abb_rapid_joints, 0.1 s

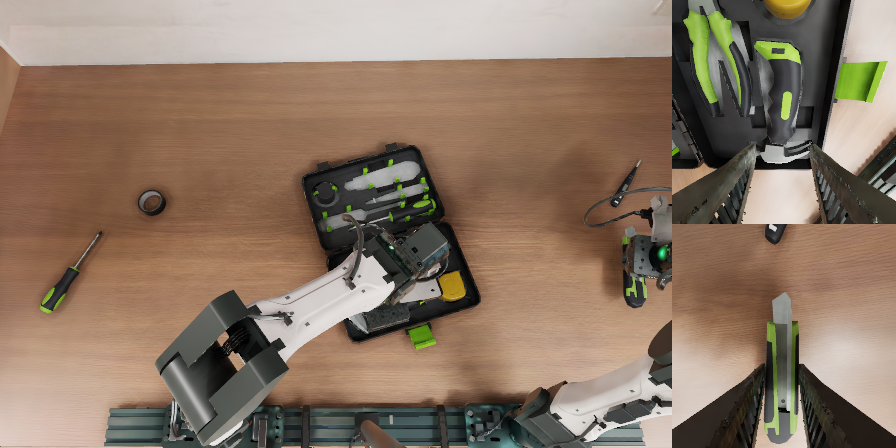R joints -43 106 66 -40 -7 -33, 276 -486 44, 19 -3 -98, -17 -99 0, 34. L joints -51 104 70 -54 -1 22, 202 -11 67, 1 -2 -100, -96 -26 -1, 54. Camera 38 45 886, 35 2 -93, 0 -100 -2
T_ROB_R: MoveAbsJ [-42.7,106.4,66.3,-40.1,-6.5,-33.5], vmax, fine, tool0;
T_ROB_R: g_MoveTo 34.5;
T_ROB_L: MoveAbsJ [-51.5,103.6,70.4,-54.2,-0.6,22.1], vmax, fine, tool0;
T_ROB_L: g_MoveTo 54.3;

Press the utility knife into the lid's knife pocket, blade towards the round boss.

T_ROB_R: MoveAbsJ [-32.9,101.0,64.7,-41.1,-9.0,-41.4], vmax, fine, tool0;
T_ROB_R: g_MoveTo 0.0;
T_ROB_L: MoveAbsJ [-45.2,94.8,66.0,-56.2,-0.8,24.2], vmax, fine, tool0;
T_ROB_L: g_MoveTo 54.6;
